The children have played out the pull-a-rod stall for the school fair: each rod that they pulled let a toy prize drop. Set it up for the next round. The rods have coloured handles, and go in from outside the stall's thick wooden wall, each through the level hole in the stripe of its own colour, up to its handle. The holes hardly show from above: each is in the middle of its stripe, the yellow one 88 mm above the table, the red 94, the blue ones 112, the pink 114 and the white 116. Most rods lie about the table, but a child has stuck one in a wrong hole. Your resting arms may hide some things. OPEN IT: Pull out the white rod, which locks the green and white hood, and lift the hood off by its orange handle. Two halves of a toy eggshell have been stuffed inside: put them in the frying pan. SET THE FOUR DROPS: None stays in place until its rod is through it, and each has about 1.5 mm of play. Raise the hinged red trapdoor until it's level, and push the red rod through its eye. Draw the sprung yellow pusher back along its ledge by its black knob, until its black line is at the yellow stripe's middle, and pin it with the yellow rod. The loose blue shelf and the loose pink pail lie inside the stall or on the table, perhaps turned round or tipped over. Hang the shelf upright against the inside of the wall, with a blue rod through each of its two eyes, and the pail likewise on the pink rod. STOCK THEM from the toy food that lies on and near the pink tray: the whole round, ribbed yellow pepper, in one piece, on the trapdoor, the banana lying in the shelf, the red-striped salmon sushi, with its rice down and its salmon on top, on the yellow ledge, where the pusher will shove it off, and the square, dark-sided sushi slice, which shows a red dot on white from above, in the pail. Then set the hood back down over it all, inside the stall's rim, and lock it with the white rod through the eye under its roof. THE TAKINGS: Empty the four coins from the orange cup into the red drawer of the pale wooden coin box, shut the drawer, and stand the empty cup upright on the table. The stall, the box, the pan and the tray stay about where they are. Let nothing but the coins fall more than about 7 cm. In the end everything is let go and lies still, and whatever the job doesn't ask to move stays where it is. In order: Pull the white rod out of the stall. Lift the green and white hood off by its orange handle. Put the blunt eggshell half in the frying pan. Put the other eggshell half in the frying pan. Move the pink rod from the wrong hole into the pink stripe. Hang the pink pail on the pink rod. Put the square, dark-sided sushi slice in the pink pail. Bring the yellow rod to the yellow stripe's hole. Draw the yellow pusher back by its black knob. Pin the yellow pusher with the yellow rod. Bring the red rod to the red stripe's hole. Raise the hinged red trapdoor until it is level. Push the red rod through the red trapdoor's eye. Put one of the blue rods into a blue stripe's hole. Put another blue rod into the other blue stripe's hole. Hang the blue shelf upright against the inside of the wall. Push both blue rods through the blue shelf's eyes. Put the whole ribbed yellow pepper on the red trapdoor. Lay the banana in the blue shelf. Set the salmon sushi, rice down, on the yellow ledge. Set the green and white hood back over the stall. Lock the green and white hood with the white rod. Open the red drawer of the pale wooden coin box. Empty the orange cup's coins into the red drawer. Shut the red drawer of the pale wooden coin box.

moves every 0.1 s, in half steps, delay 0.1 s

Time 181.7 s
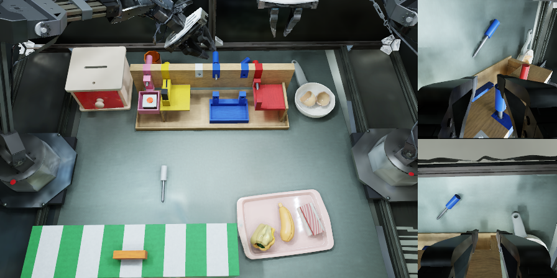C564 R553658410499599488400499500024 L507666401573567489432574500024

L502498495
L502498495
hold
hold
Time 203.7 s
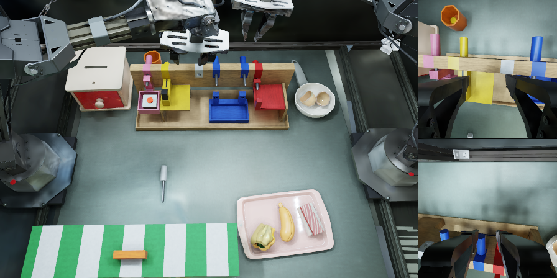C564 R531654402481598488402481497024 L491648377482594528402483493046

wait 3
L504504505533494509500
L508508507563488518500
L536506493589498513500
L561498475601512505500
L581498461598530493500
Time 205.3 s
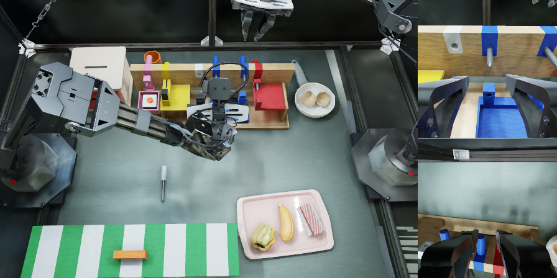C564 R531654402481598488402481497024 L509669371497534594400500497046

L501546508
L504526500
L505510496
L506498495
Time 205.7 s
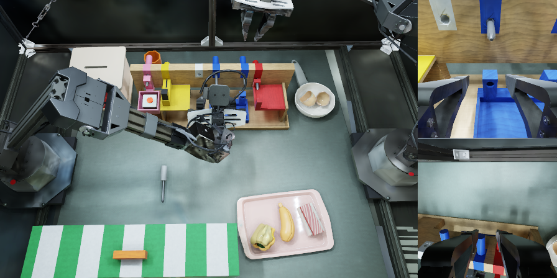C564 R531654402481598488402481497023 L508677373497534594400499497046

L505496496
L505494496
L505494496
L505494496
L505494498
L504494498
L504494498
L501496497
hold
L502496499
hold
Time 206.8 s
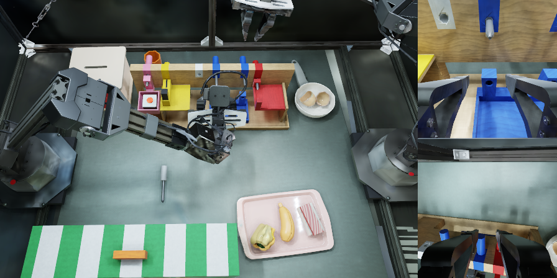C564 R531654402481598488402481497023 L509677373497533594400499498046

hold
L500498500502500499460
L500500500502500499460
L500498500500500500469
L500502500500500500484
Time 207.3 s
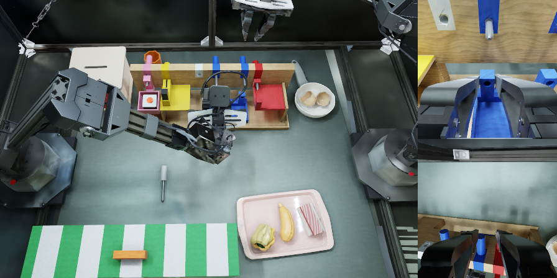C564 R531654402481598488402481497023 L509677373497533594400499498018

L500502500500500500484
L500500500500500500484
R476520500518502487537 L504478485499502498490
R452542495540504476537 L507454473499504498490
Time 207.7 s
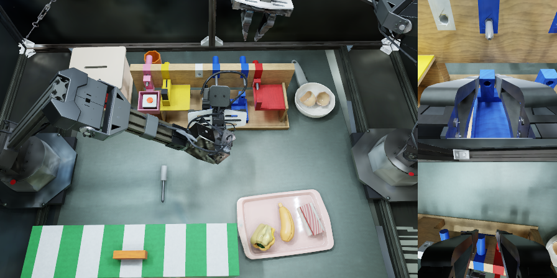C564 R531654403482598490402482498030 L509677373497533594400499498018

R427556489556500473524 L509448448498504496490
R416558485561496475506 L510454430
R438552484547494483500 L497438434
R460540485533494492500 L482418451501500502490
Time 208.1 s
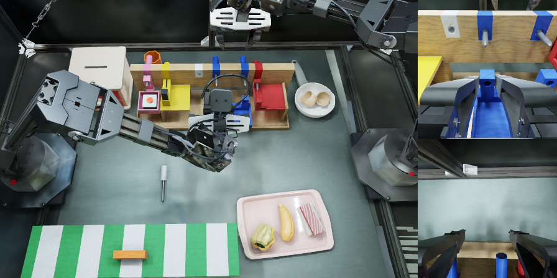C564 R520663401496598520400496497060 L510670364500533594400500499018

R488518492521498497500 L480418441500498500490
R501504493511502500500 L476440423
R505498496 L494486468
R502490495 L512514523499500503490
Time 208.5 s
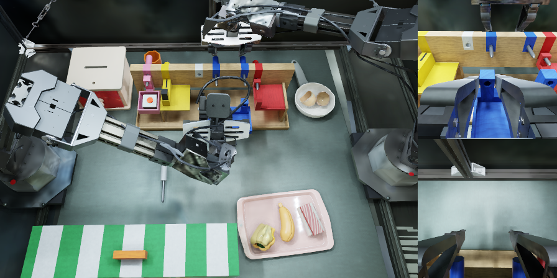C564 R517667400498595531400499497060 L508659355498533594400500498018

R500488496 L512520565
R498486496 L505520579500494504490
R498486495 L497516567
R500486496 L495516553
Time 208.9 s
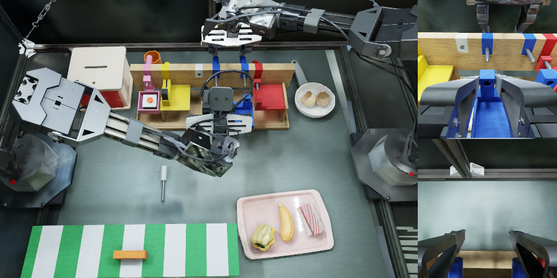C564 R517667400498595531400499497060 L510660360498534594400501498018

R499484498 L493516534
R498488496 L493514519
R499496498 L493510510502500505490
L493510508
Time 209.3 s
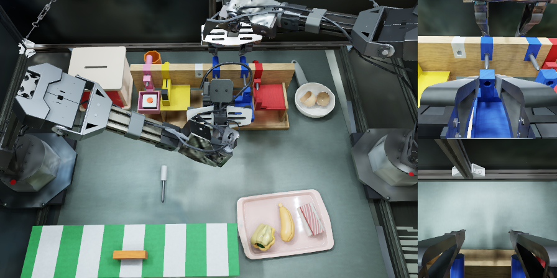C564 R517666400498595532400499497060 L510661364498534594400501498018

L493510508
L493512508
L494510505
L496506506
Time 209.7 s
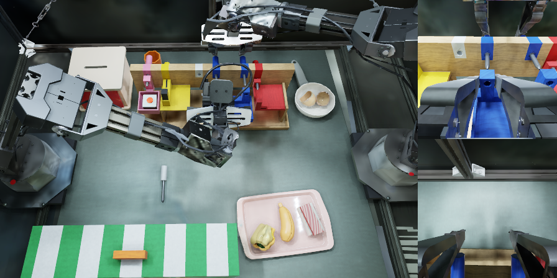C564 R517666400498595532400499497060 L510661365498534594400500498018

L498504505
L497504503
hold
hold
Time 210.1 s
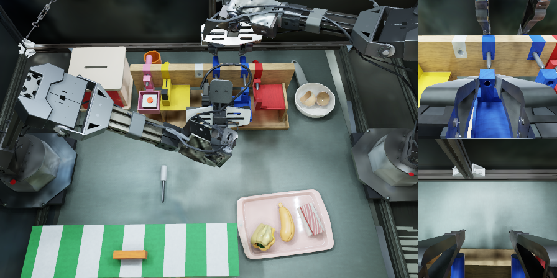C564 R517666400498595532400499497060 L509662365498533594400499498018

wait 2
R502502495 L501498506
R501502493 L503496512
R501500493 L501498513
R500500496 L501498513
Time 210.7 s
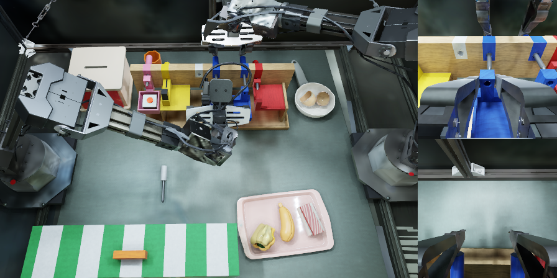C564 R517666399498595532400499497060 L509662366497533594400499498018

L502496510
L502496510
L502496510
L502494510
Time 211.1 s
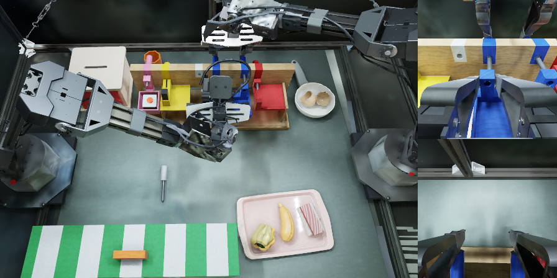C564 R517665398498595532400499497060 L509662368497533594400499497018

L504496509
L502498510
L501500506
L502500504
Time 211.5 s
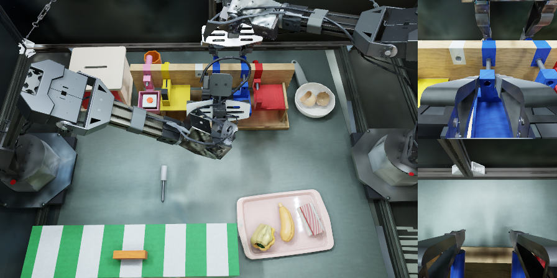C564 R517666398498595532400499497060 L509662370497533594400499497018

hold
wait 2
L500498511
L500498520
L500496524
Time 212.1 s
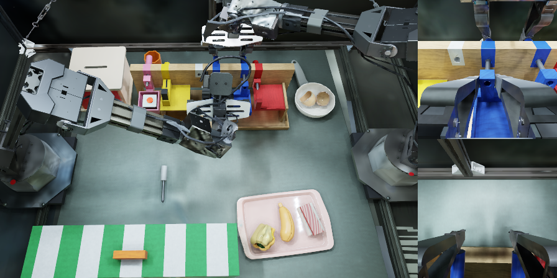C564 R517666398498595532400499497060 L509662371498533594400499498018

L499496527
L501494526
L501498526
R499500498 L499502518
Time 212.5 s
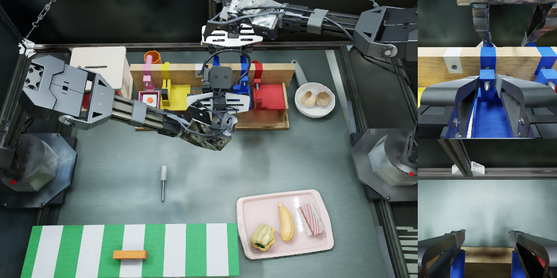C564 R517666398498595532400499497060 L509662375498533594400499498018

L499510512
R498502496 L500516504
R500502496 L498522501
R499500494 L498520501
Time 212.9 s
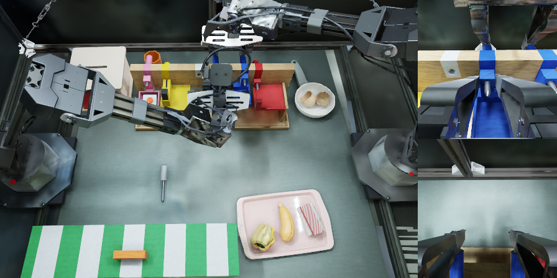C564 R517666399498595532400499497060 L509662377498532595400499498018

R499500494 L496520502
R498500495 L496518502
R498500495 L496518502
R498500495 L498518501
R498500496 L496520502
R498500495 L498518501
R498500495 L498518501
R498500496 L496518502
R498500496 L496518502
R498500496 L498518501
R498502496 L498518501
R498500496 L496518502
R498500496 L495520502
R498500496 L496518502
R498502496 L498518501
R498502496 L496518502
L498518501
L498500501
L501482502497498497490
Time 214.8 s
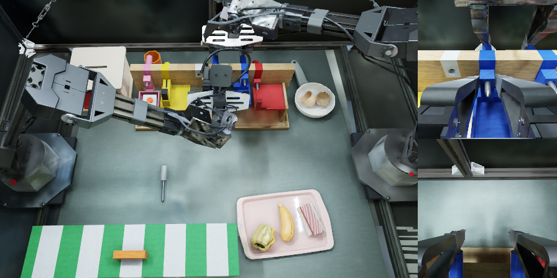C564 R517665398498595533400498497060 L509662377498532595400499498018

L503484501496498495514
L501484502496498495513
L501486502496498495510
L504482498
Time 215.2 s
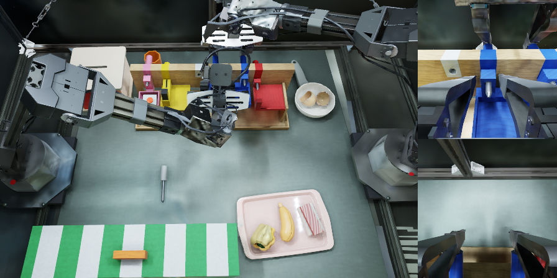C564 R517666398498595533400499497060 L509663377497533594400498498028

L504482498
L505482498
L505484498
L504490498
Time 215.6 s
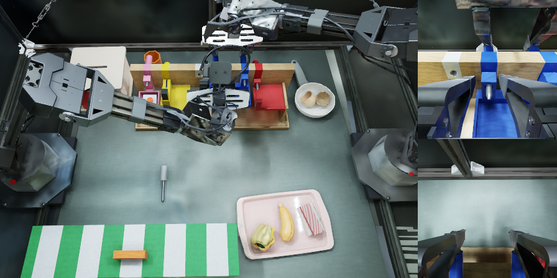C564 R517666398498595533400499497060 L509661377497534594400499497029

L502494499
L507484473502504499500
L512468449501504497500
R501492522 L509462423496508502509
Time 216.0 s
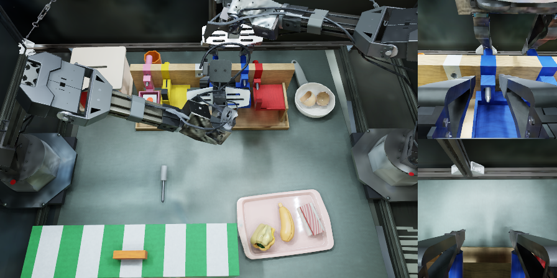C564 R517666398498595533400499497060 L509659376497534594400501497029

R503490547497502499500 L507460409492512506509
R488452527497502503500 L496472383479522516505
R484426509499506507500 L488484365469530525500
R473422459497510512500 L480494347465540529500
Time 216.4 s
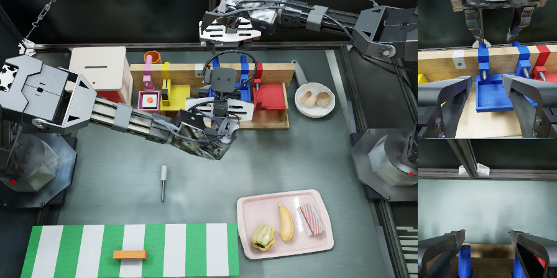C564 R515661398496595530400498495060 L510652360504542591400495507038

R461424417493512519500 L476498344465544529500
R458434381489514520500 L468498346467546530500
R463446374486514517500 L461498349467548528500
R478460372483516516500 L453498352468550527500
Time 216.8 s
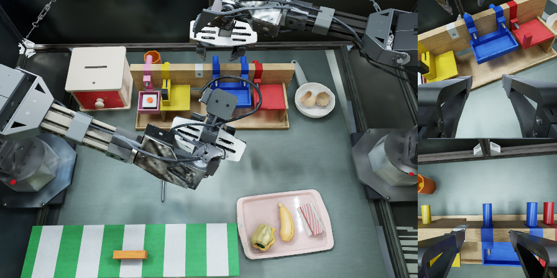C564 R508650379489596525401489501060 L507649333518562577408483535038

R487472372482518514500 L448498355470552527500
R495482373482520513500 L440496356471554524500
R498490367479520512500 L434498358471556524500
R509494369478522510500 L425498363473558523500
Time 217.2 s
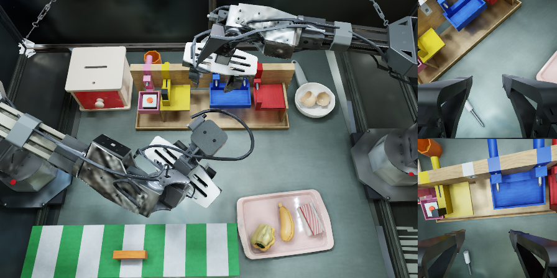C564 R504645351483597514403481512060 L498645307530578555428481567038

R517498367477522508500 L420502365475558522500
R526500368478522505500 L411506369474560520500
R531502370477524504500 L406510373476562520500
R542506374477524502500 L399512379475562518500
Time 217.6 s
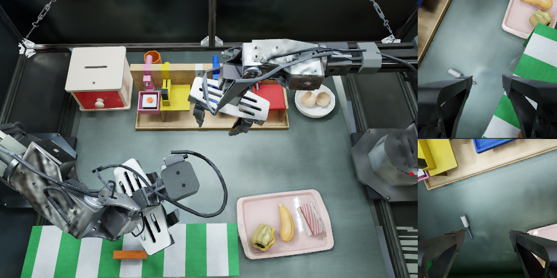C564 R507644327479598504406479525060 L487643286536588532455486588038

R549512375476524500500 L395516383477562517500
R555530383477524497500 L412522412482548514500
R558546384475524494500 L432530436488534512500
R558576399479522492500 L463530471495516509500
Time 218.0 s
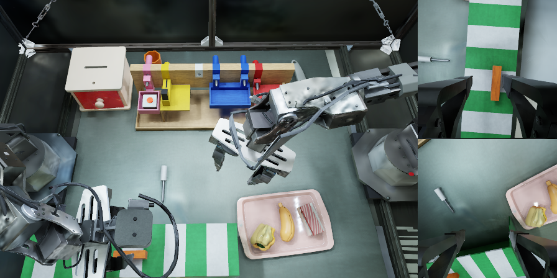C564 R518646297478597490411484542060 L469641265536593503493500600038

R556598416481522491500 L484528488499506507500
R553616437484522489500 L491524495502502505500
R553624452488522488500 L494524496502502505500
R541600475494518492500 L495524498504502505500
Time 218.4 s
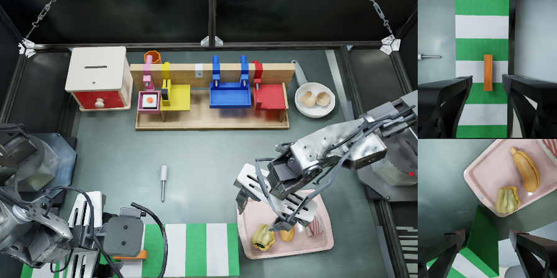C564 R530661279481596480415494553060 L466642263535594499498502600038

R532578488498516495500 L497524499504500505500
R515550504498512496500 L497520497
R501532513500508496500 L498516496
R494520520502506495500 L499510498
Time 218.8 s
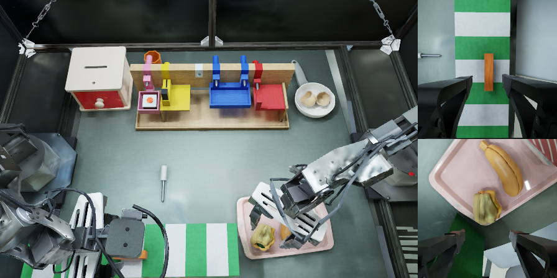C564 R536671274481595478418497557060 L466644263534594500498501600038

R494518520502506495500 L500504500
R492518521503506497500
R491518519503506497500
R491518519503504497500
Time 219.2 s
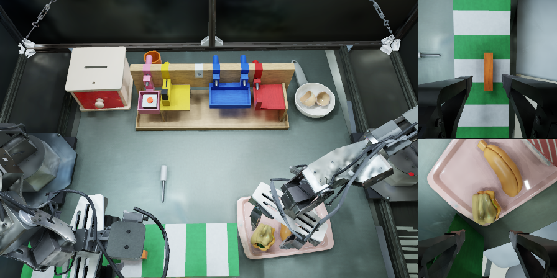C564 R536671274481596478419497558060 L466645263533594500498501600038

R494514516
R497508508
hold
hold
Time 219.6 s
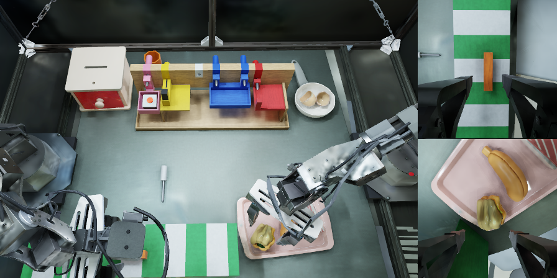C564 R535673276481596479420498560060 L466645263533594500498501600038

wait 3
R497484497507468510500
R491468491513436520500
R493464490518416525500
R494458487519406527500
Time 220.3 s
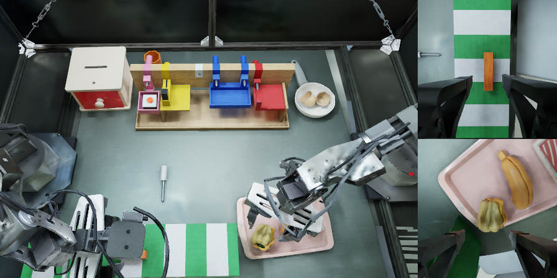C564 R535673277482596480410492543060 L466645263533594500498500600038

R498456486521402528500
R501458487521400528500
R501460487521400528500
R498458490521400528500
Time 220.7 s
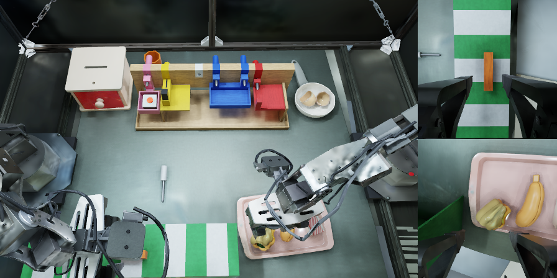C564 R537670276482597482407477472060 L466645263533594500498500600038

R496456491521400528500
R496458491522400525500
R496458491522400525500
R496458491522400525500
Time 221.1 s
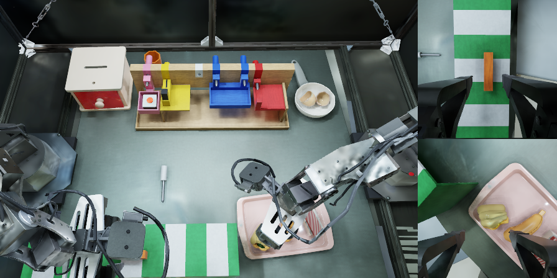C564 R538667276482597484440476424060 L466645263533594500498500600038

R494460492522400525500
R494460492522400525500
R492466493521402523500
R490466492521402523500
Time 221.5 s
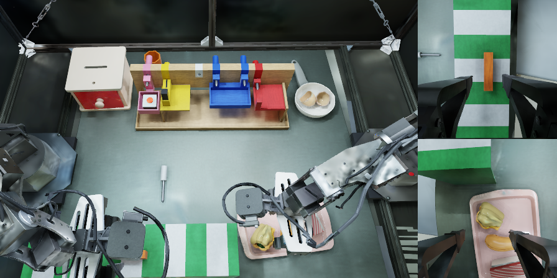C564 R539665277481597487510489401060 L466645263533594500498500600038

R490474493523400522500
R492480493523400522500
R494490492523400518500
R498502495524400515500
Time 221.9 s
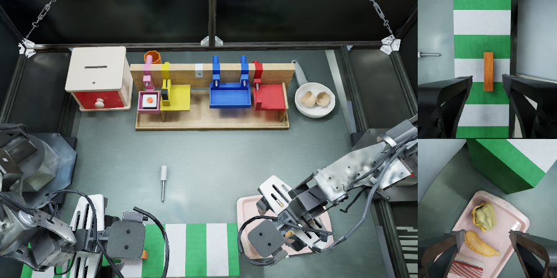C564 R538664277480597490569507428060 L466645263533594500498500600038

R498508495526402515500
R497510493525402513500
R498514490525400513500
R497516488525400513500
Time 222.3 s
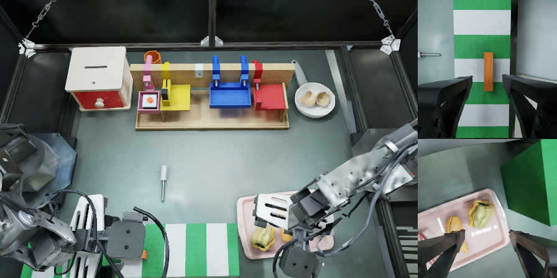C564 R537666278477597493597522488060 L466645263533594500498500600038

R497518488527402512500
R499518487526402510500
R501518487526400510500
R501520487526402510500
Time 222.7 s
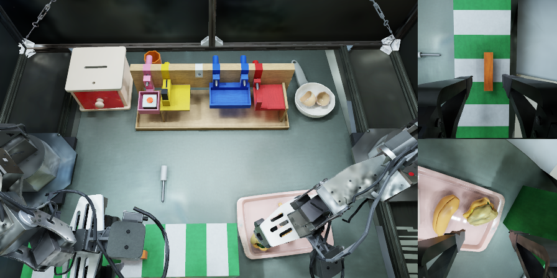C564 R537669277475597494581524553060 L466645263533594500498500600038

R502520486528402509500
R503518483528402509500
R504518485526410508500
R505518487524420505500
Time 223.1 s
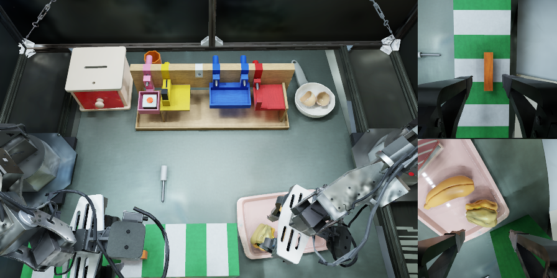C564 R536672276473596495539516591060 L466645263533594500498500600038

R503522488522430505500
R505528487520434504500
R499542492512458503500
R493558499507482501500
